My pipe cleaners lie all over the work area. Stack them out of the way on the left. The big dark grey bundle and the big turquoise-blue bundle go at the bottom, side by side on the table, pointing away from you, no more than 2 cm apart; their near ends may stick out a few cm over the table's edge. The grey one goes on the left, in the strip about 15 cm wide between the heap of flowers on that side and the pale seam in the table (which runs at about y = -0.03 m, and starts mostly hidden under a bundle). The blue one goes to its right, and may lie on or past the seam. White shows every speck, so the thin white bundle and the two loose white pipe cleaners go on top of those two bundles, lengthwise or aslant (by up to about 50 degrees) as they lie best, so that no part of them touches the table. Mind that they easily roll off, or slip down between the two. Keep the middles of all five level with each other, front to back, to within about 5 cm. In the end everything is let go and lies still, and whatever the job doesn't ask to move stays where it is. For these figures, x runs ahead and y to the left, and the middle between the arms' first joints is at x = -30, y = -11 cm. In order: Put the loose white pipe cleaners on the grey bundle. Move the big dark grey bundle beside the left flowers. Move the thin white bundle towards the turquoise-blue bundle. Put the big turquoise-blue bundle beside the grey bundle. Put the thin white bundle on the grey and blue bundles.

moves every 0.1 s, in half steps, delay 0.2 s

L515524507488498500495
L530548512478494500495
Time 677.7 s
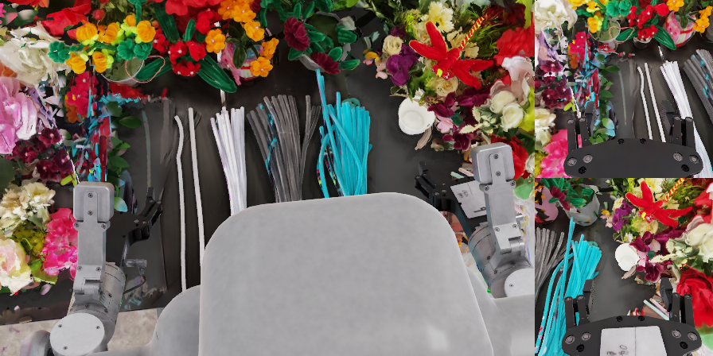C579 R561781312482558579598501522070e589709190 L450779300503558581600498497070e445709174

L550566526467492500489
L561584530459490500491
L562586540462490499487
L558590539462490499491
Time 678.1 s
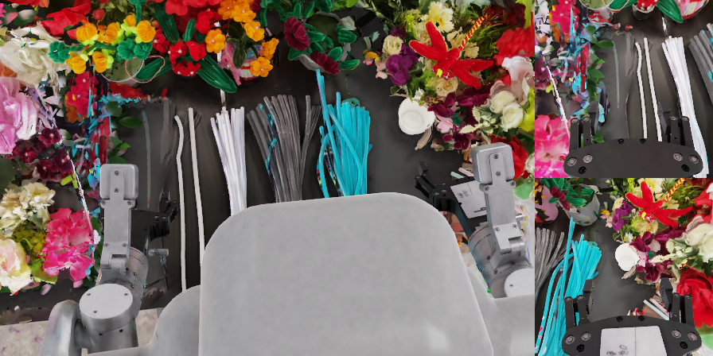C579 R561781312482558579598501522070e589709190 L456792300499574567600500502061e450718181

L541594532466492498491
L531596528472494495495e515552592
L515584519478496498495e492536572
L505568515484498501500
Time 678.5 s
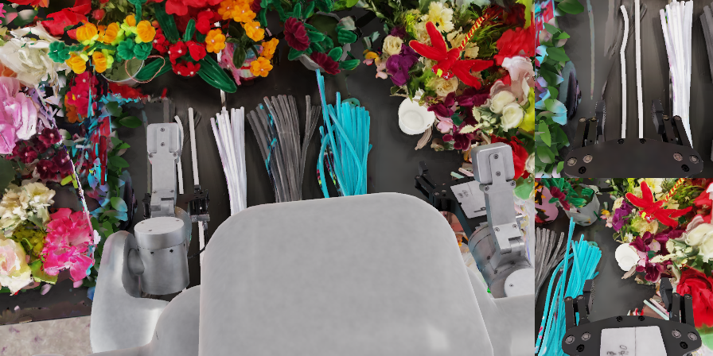C579 R561781312482558579598501522070e589709190 L466811306496590544600500509049e461734199

L502536509492498500500
L501512504
hold
hold
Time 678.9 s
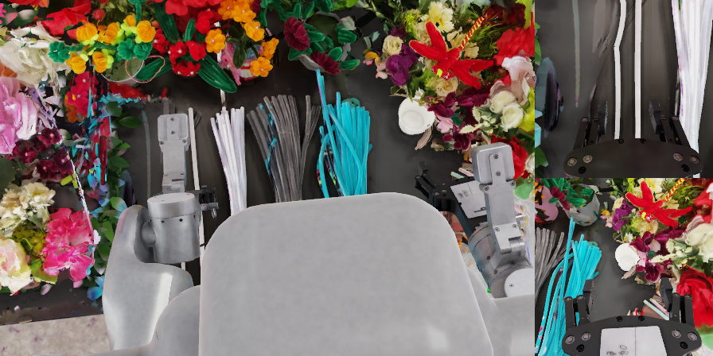C579 R561781312482558579598501522070e589709190 L468822308496593536599500511046e461738209

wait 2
L500514500
L502526500
L502530500
L500524500e469504510
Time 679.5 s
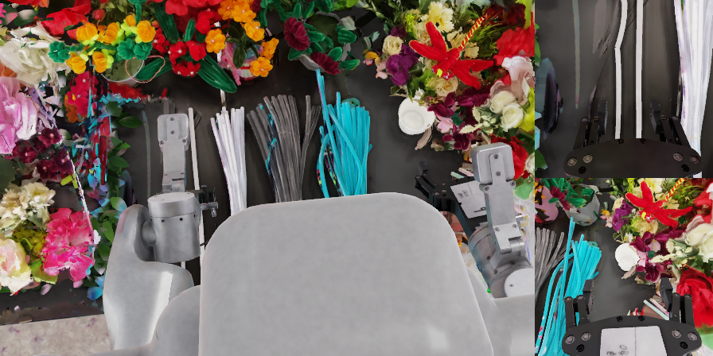C579 R561781312482558579598501522070e589709190 L468824308496593535599500511046e461739210

L500514500e464504507
L496510501
L500510502
L500514500
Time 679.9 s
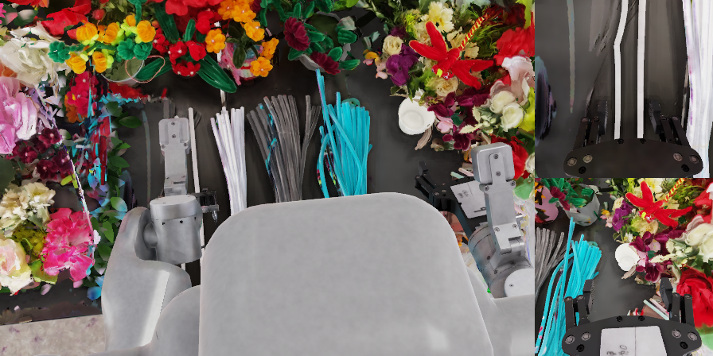C579 R561781312482558579598501522070e589709190 L468828308496594535599500511046e457739211

L500514500
L500514500e476502508
L500510502e472502509
L496506499
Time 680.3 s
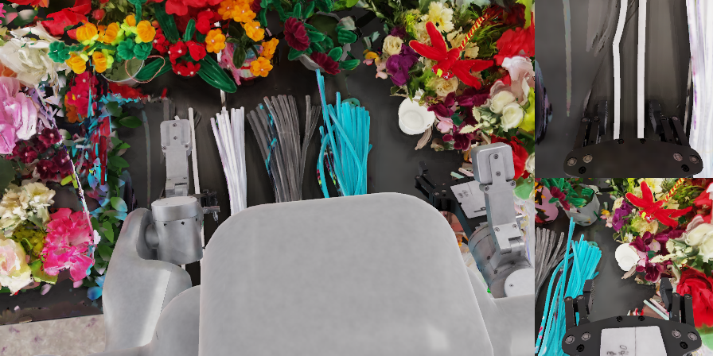C579 R561781312482558579598501522070e589709190 L468831308496593535599500511046e456740212

L499506496
L499506494
L499506494
L499506494
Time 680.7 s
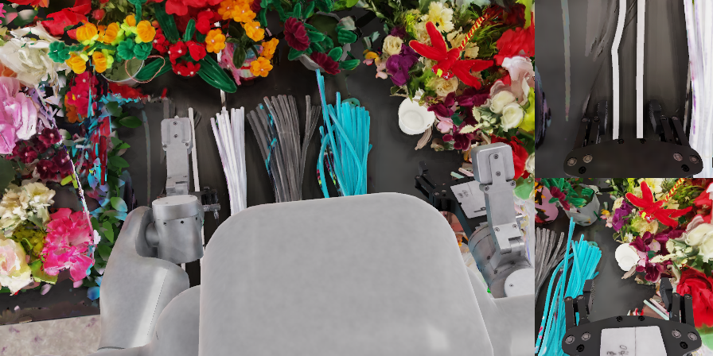C579 R561781312482558579598501522070e589709190 L468831309496593536599500511046e453740214

L499506494
L499506494
L499506494
L499506494
L499506494
L499506494
L499506494
L499506494
L499506494498502500460
L499508494498502500460
L500506492498500500468
L499502496500500500487
L500500500500500500494
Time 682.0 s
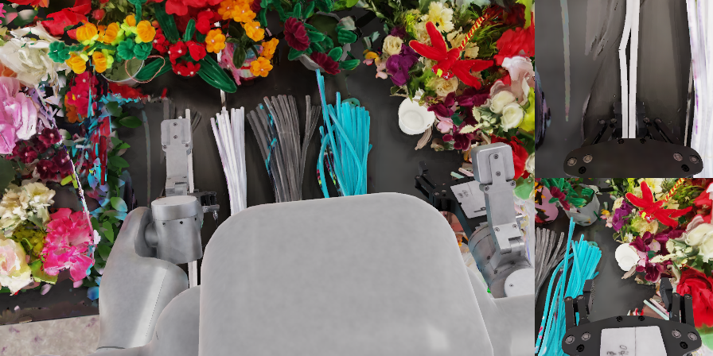C579 R561781312482558579598501522070e589709190 L468832308496593536599500511011e453740214

L500500500500500500494
L500500500500500500494
L500474492
L497448483
L489426482504500499494
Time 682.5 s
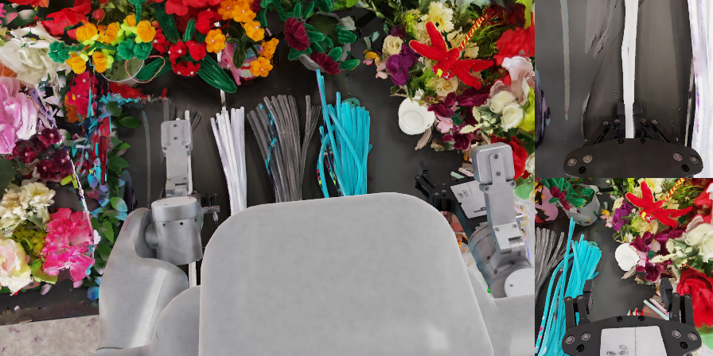C579 R561781312482558579598501522070e589709190 L468831307496594535599500510008e453739213

L482418478505498497494
L466408475507498495494
L454400475509498494494e448464439
L436404474511498494494e432456440
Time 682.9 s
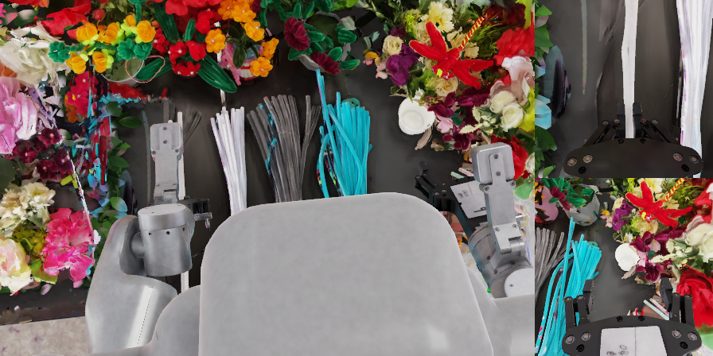C579 R561781312482558579598501522070e589709190 L465817303498593536599498511008e451736204

L426410474511500496494
L415424474511498494494
L411434477513498494494
L430460483508498500494
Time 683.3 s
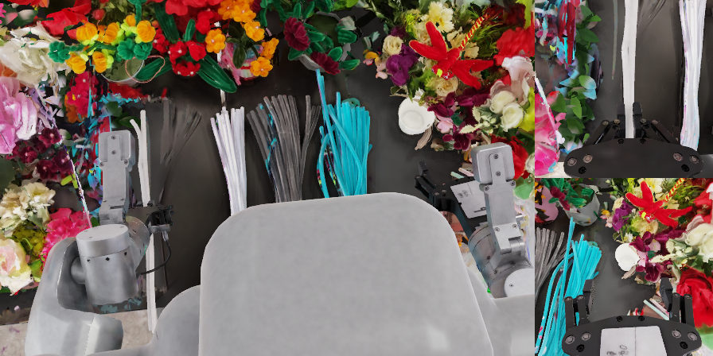C579 R561781312482558579598501522070e589709190 L454799298503590543599491511008e440728193

L459480488504500501494e460466484
L482488497e467476494
L482490499
L488492500504500501494
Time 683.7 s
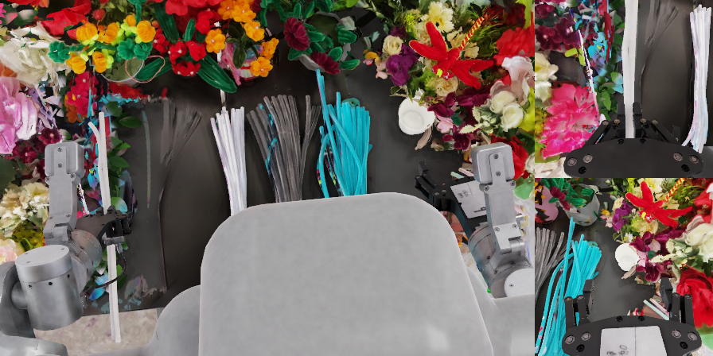C579 R561781312482558579598501522070e589709190 L443792295505588547599488512008e431719186

L488492500
L486494497
L487492502
L494494501e484488499
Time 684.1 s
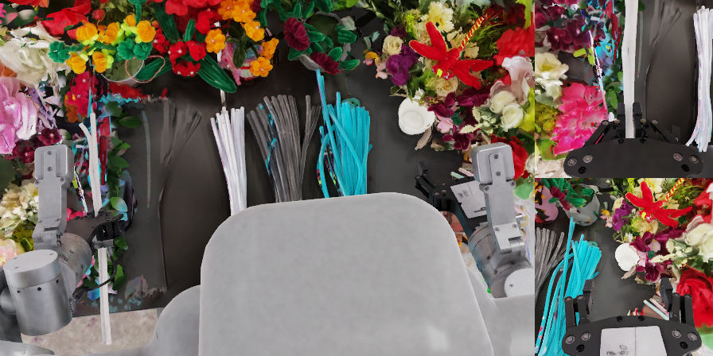C579 R561781312482558579598501522070e589709190 L440791294505587548599488511008e428716186

L498494502e486490499
hold
L502498502
hold
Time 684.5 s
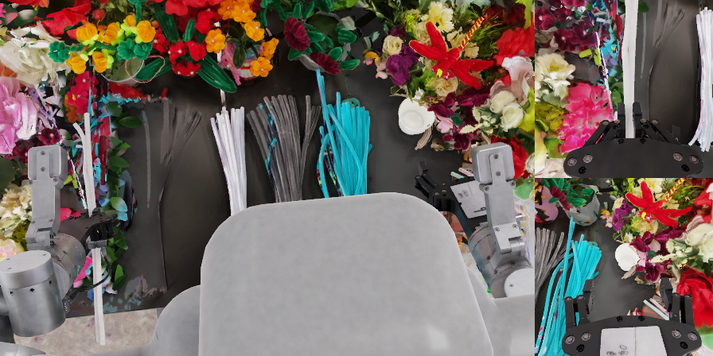C579 R561781312482558579598501522070e589709190 L439790294505587549599489511008e426715185

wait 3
R497502504500502502500e500504502
R490510510497508507500e498516510
R478520518493514513500e496532522
R462530527490518519500e496546534
R445540530487520524500e493556546
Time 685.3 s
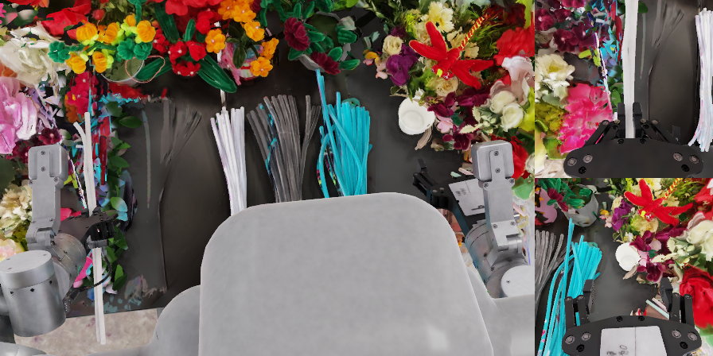C579 R560783314483559579598504518070e589712191 L439790294505587549599489511008e426715185

R425548530481520525500e491564557
R408554525475516524500e491568570
R389552517472508521500e489568579
R381552506466500516500e487564587
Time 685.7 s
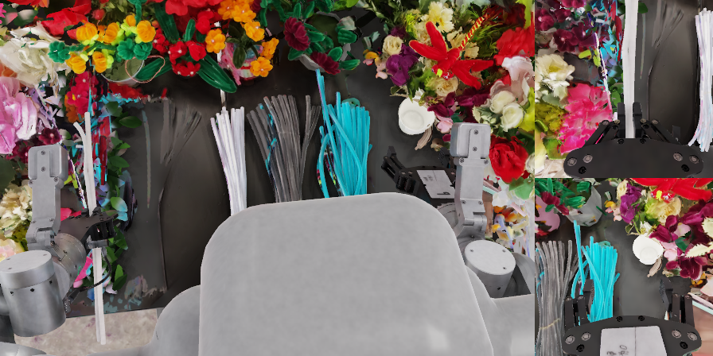C579 R549792318485567573598522500070e588722201 L439790294505587549599489511008e426715185

R376546497466492510500e488560595
R382538488469486504500e487552599
R394530480470480496500e488542597
R413524475473474491500e488534595
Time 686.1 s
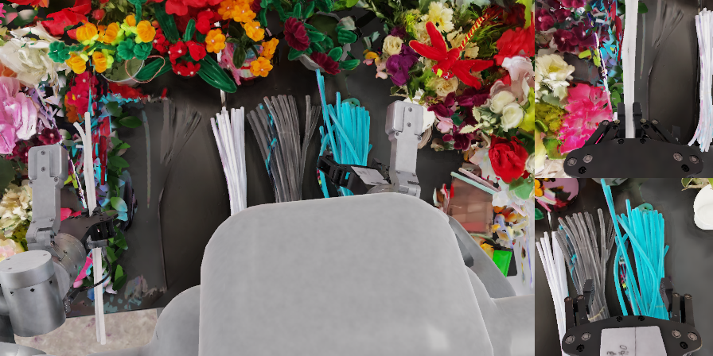C579 R526803317478581554595530493070e586734217 L439790294505587549599489511008e426715185

R433516479478474488500e489524590
R455512481483476484500e491518580
R470508488489478484500e491510568
R483506493492482486500e495506550
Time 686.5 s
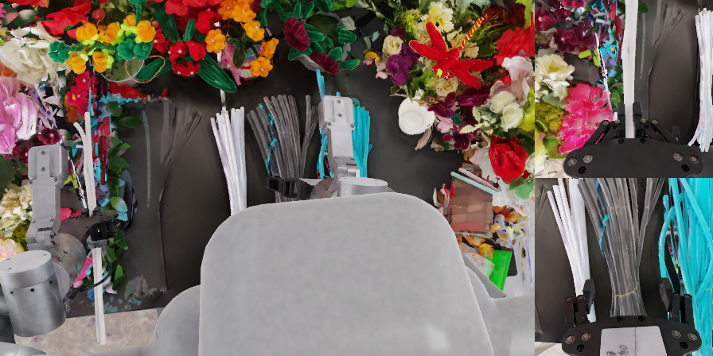C579 R510809310477592532597523503070e583741235 L439790294505587549599489511008e426715185

R490504498495488493500e496502530
R496500501e500500512
hold
hold
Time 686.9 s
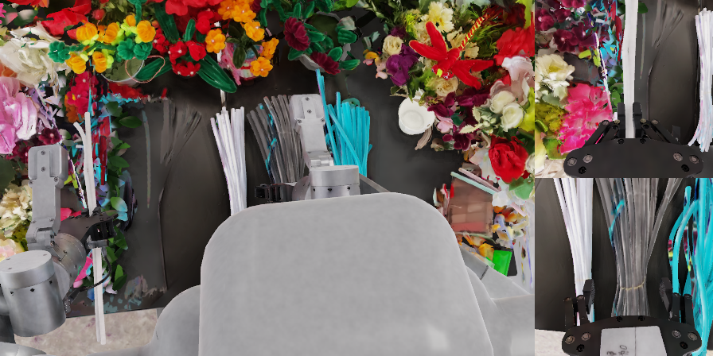C579 R507810308481595525598516512070e582742244 L439790294505587549599489511008e426715185

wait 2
R500526500496500499492
R498550500492500499492
R500566502494500497494
R497570504
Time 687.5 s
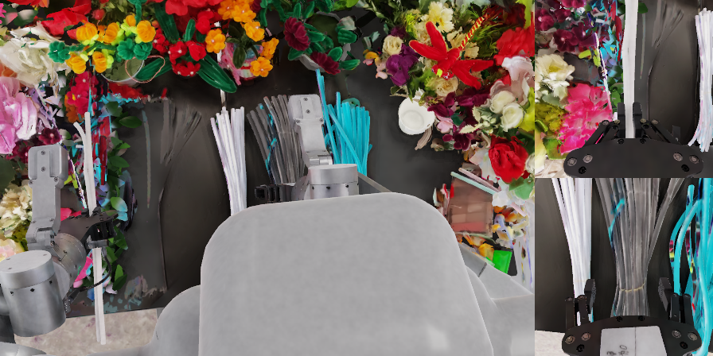C579 R507813308481595523598516512066e582742245 L439790294505587549599489511008e426715185

R500558500
R500544498
R500522502502500500460
R500508500500500500460
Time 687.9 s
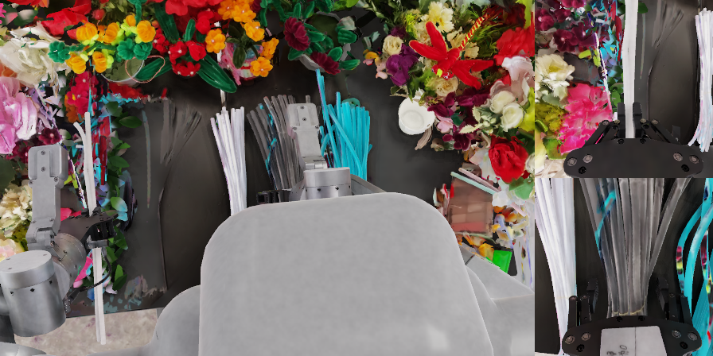C579 R507826308482596522598515512063e580742248 L439790294505587549599489511008e426715185

R498502500500500502460
R500502498500500500460
R500502498500500500460
R500502498500500500460
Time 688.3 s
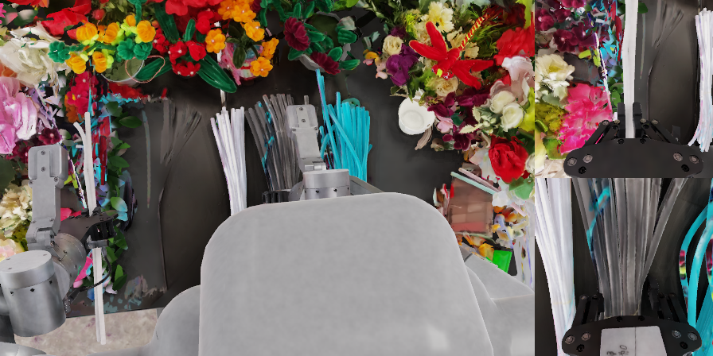C579 R507827309482596522598516512043e580742249 L439790294505587549599489511008e426715185

hold
R500482498
R501462494
R487440485499500504490
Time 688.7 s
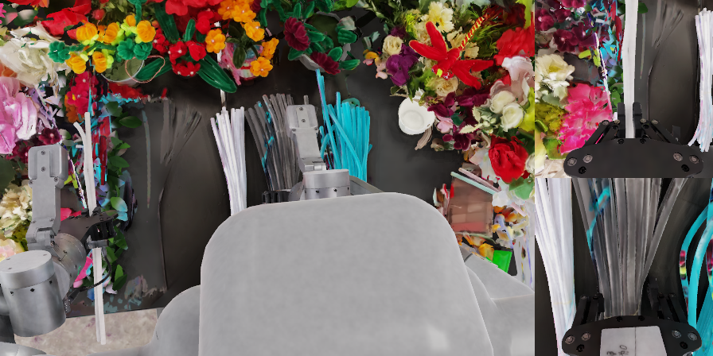C579 R507827309482596522598516512043e580742248 L439790294505587549599489511008e426715185

R475426479499500506490
R463438483500500508490
R458456488500500512490
R475480493499500508490
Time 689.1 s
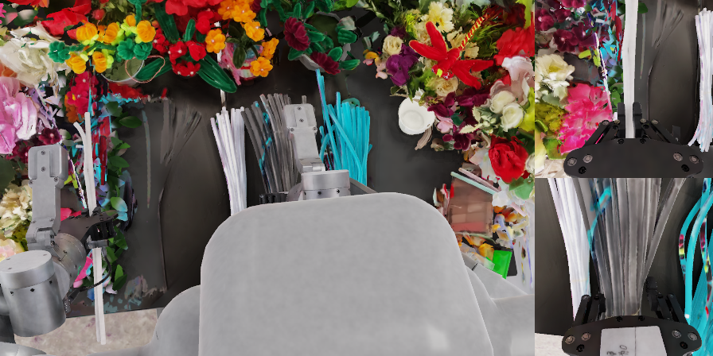C579 R504816306481596522598517512041e580742245 L439790294505587549599489511008e426715185

R490492498
R498496502
hold
hold
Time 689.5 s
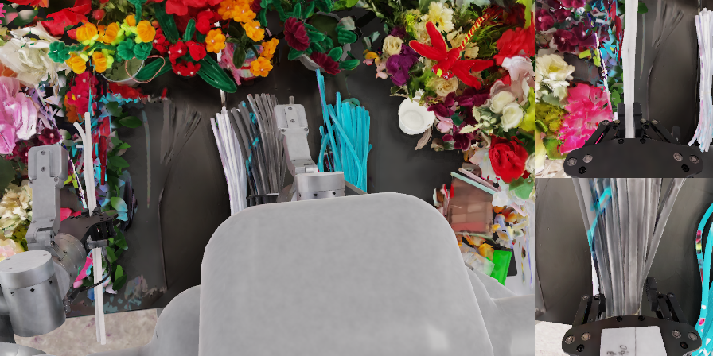C579 R500812304477595521597521512041e579742244 L439790294505587549599489511008e426715185

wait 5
R484500497e495502507
R441500491499498508490e482504529
R391498483495496513490e468504559
R370498479495494513490e453500585
R375502482499492508490e447492598
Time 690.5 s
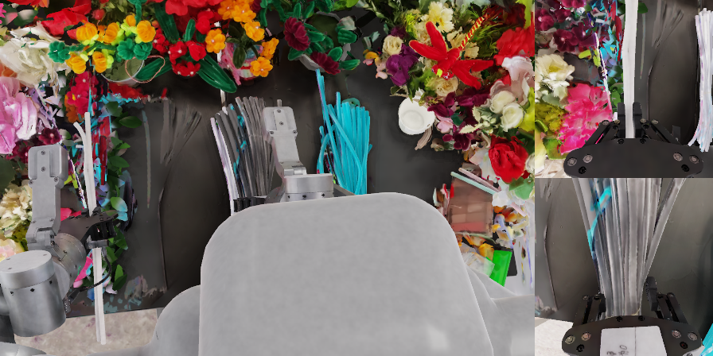C579 R492812302473594519596525512041e576743248 L439790294505587549599489511008e426715185

R400512489504494501490e446484600
R432518503507496495490e450478592
R463520513510498492490e459476574
R484514521509498494490e475482548
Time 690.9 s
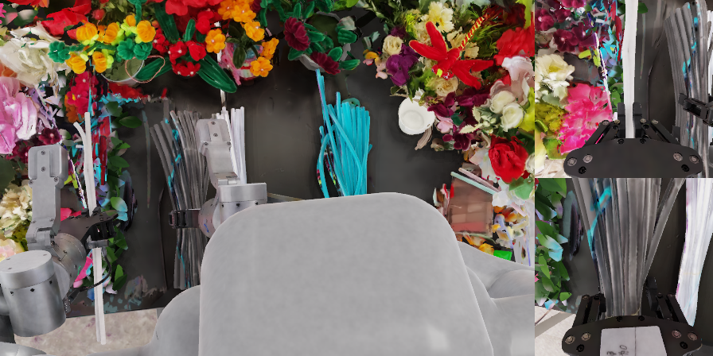C579 R470814298468593516595530513041e567741264 L439790294505587549599489511008e426715185

R495506513505498497490e490492522
R500500508
hold
hold
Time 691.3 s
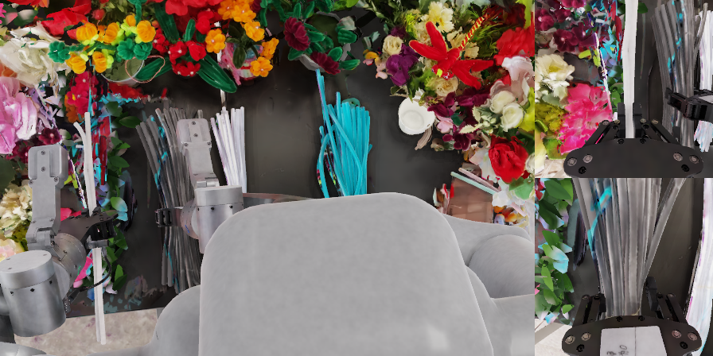C579 R466816300471594520595526515041e562738273 L439790294505587549599489511008e426715185

hold
R499518506501500494490
R497538507502500490490
R495542507502500490490
R497540506501500492490
R499532504
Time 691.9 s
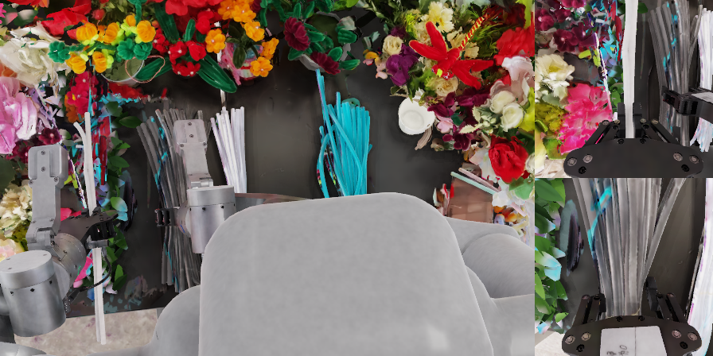C579 R466821300475595520596522515041e558738273 L439790294505587549599489511008e426715185

R502528502
R502518502502500498516
R504510501500500498516e496494511
R508510500500500498514e500496510
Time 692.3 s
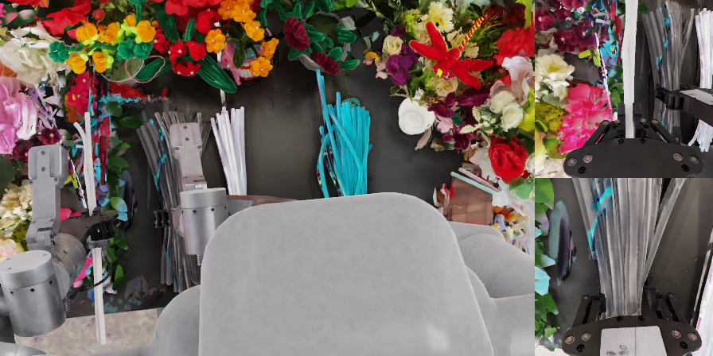C579 R465826301477595521597520515041e554737273 L439790294505587549599489511008e426715185

R505504507
R504502503
R504502503
hold
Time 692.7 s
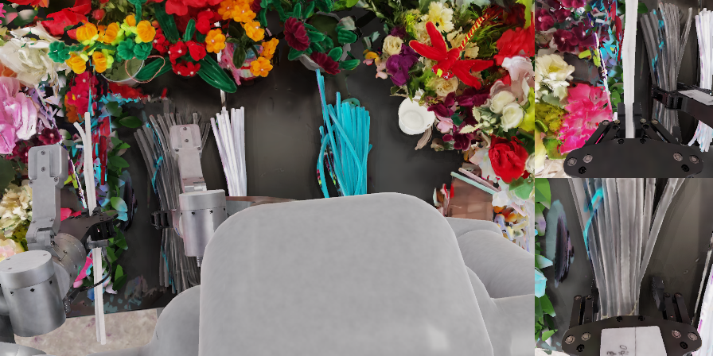C579 R465827301478595521597519515055e554737274 L439790294505587549599489511008e426715185

hold
R500476500
R498452500500500502500
R509428504499502506496
R527420507499504508500
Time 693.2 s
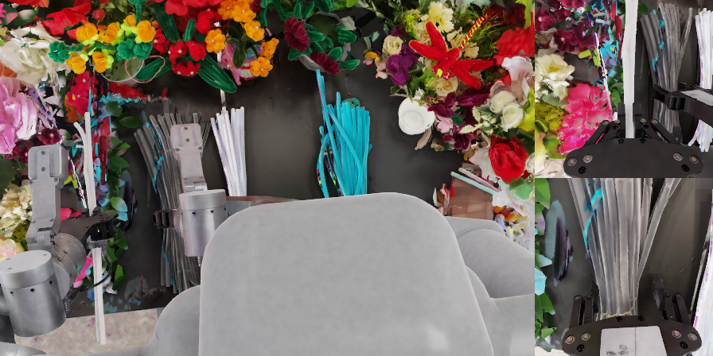C579 R466824301478595521597519515055e555737275 L439790294505587549599489511008e426715185

R539440511499506508488
R541460510501506506490
R528484505500504502493e534494513
R509496498e512494512
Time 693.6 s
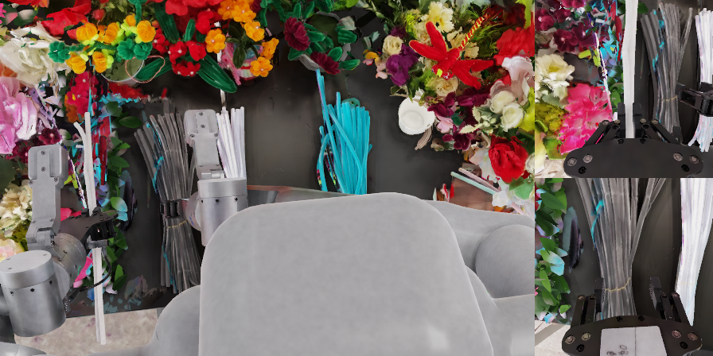C579 R471811303474594521596524512046e565737276 L439790294505587549599489511008e426715185

hold
hold
hold
hold
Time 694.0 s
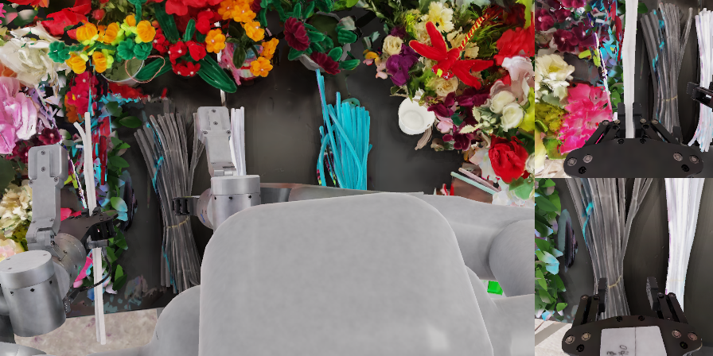C579 R473810303474594521597524511042e568737277 L439790294505587549599489511008e426715185

R500498502e504504489
R506496509501504504500e506518458
R527502517499508504500e513528423
R557518519498512498500e512530403
R578530519498516491500e512524407
R566528505496512491500e507514432
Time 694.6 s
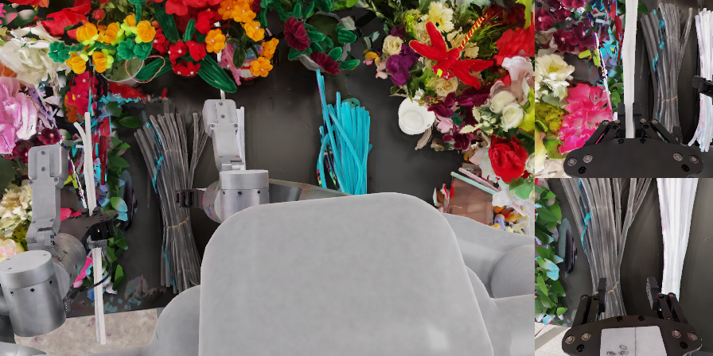C579 R477809307474593524596525509042e570740269 L439790294505587549599489511008e426715185

R535516499497506495500e504506466
R509504498
hold
hold
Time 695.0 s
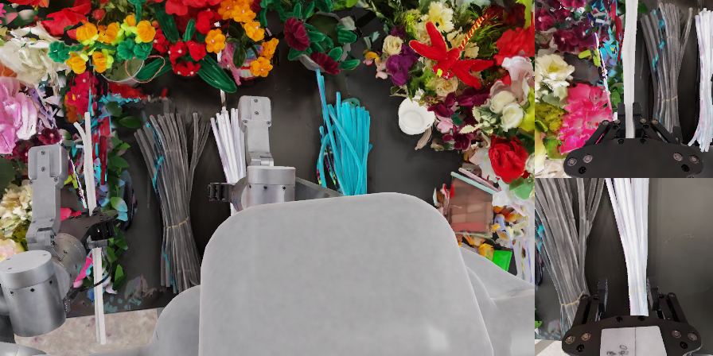C579 R487813308479595524598521502042e571743257 L439790294505587549599489511008e426715185

hold
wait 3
R502512498500500492500
R502524498499500485500
R500538500499500482500
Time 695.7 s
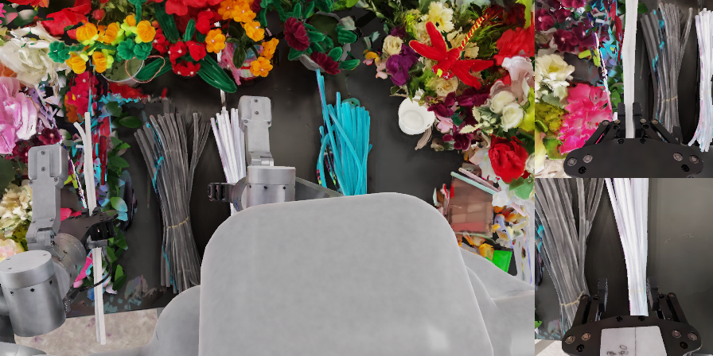C579 R487814308480595524598520502042e570743257 L439790294505587549599489511008e426715185

R501544504502500480500
R500528502500500488500
R500524500
R502526502e501496518
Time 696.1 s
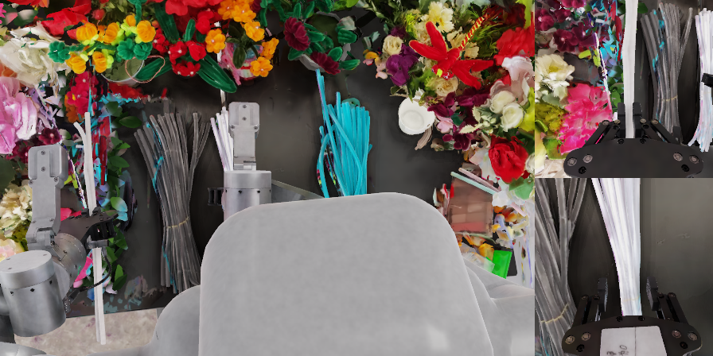C579 R487821308491597524600508502042e564742259 L439790294505587549599489511008e426715185

R502528500e502496521
R503522507
R503518505
R502514502
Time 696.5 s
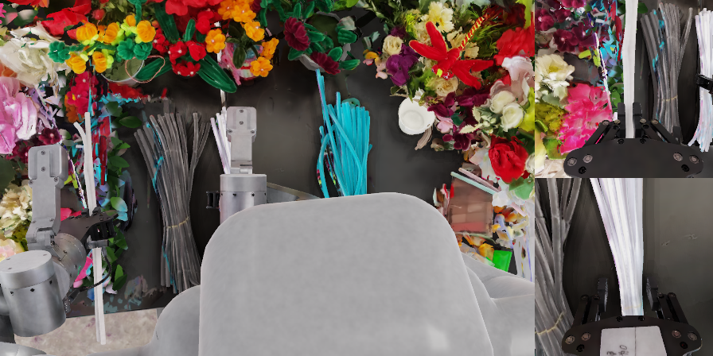C579 R487826308492597523600508502042e563742261 L439790294505587549599489511008e426715185

R500512502
R500512502
R502512502
R500512502e503496519
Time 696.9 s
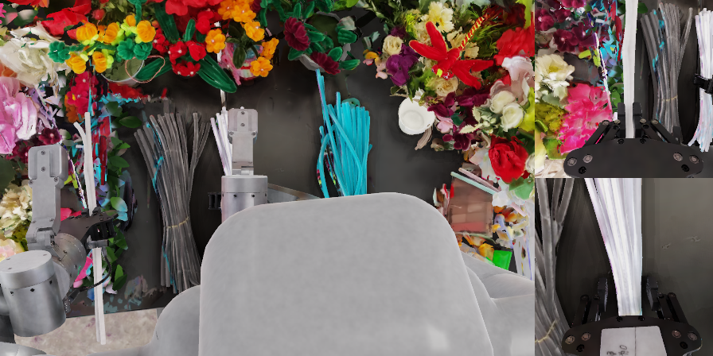C579 R487829308492597523600507502042e562742262 L439790294505587549599489511008e426715185

R499508504502500500460e502496521
R503504507502498498460
R504502503500500498470
R504502503500500500479
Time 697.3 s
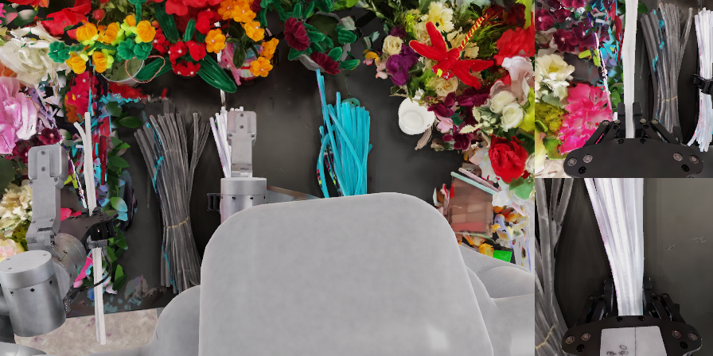C579 R487830308492597524600508502026e562741264 L439790294505587549599489511008e426715185

R502502502500500500480
R502502502500500500480
hold
hold
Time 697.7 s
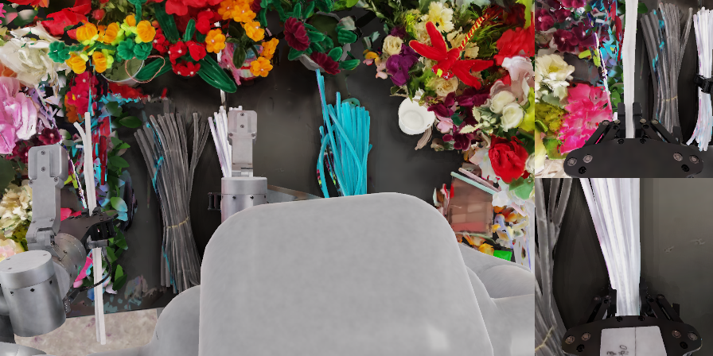C579 R487830308492597524600507502021e563741265 L439790294505587549599489511008e426715185

hold
R516486501
R532472502
R558474505
R575484504
R575500504
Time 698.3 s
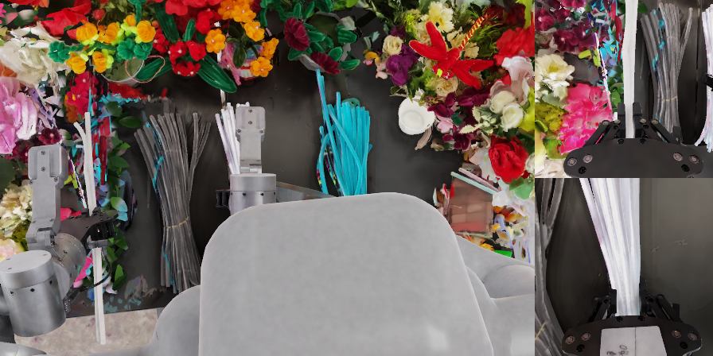C579 R491827309492597524600507503021e567741264 L439790294505587549599489511007e426715185

R563508502
R535518500
R516526499
R502518498500502500514
